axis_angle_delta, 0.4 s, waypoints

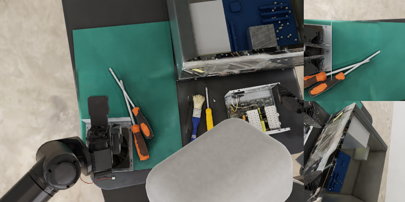R 260 -335 252, 77 22 -60, 26 -96 -2, 92. L 298 142 71, 36 -11 -93, -27 -96 1, 15. Camera 151 62 1157, 16 -5 -99, -32 -95 0

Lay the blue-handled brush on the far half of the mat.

left position: -2.2 -4.1 2.8; rotation: 0.24 0.57 -0.79 3.0; gripper: 1.6
